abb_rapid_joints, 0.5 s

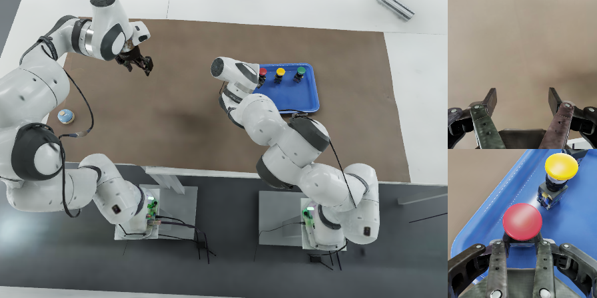R joints -96 -48 126 -102 -9 130 100, 591 -109 35, 41 -55 -73, -80 -60 0, 34. L joints -55 -22 44 -129 15 115 -3, 476 393 202, 1 -1 -100, -21 -98 1, 71. Camera -152 28 1127, 33 1 -94, 6 -100 1
T_ROB_R: MoveAbsJ [-96.3,-48.2,126.0,-101.5,-8.5,130.3,100.5], vmax, fine, tool0;
T_ROB_R: g_MoveTo 34.0;
T_ROB_L: MoveAbsJ [-54.7,-21.6,43.8,-129.4,15.4,114.7,-3.1], vmax, fine, tool0;
T_ROB_L: g_MoveTo 70.7;

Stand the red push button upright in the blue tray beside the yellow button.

T_ROB_R: MoveAbsJ [-96.2,-48.5,125.9,-101.0,-8.6,129.7,100.6], vmax, fine, tool0;
T_ROB_R: g_MoveTo 70.9;
T_ROB_L: MoveAbsJ [-53.3,-23.0,44.1,-130.7,16.5,115.0,-2.3], vmax, fine, tool0;
T_ROB_L: g_MoveTo 71.3;
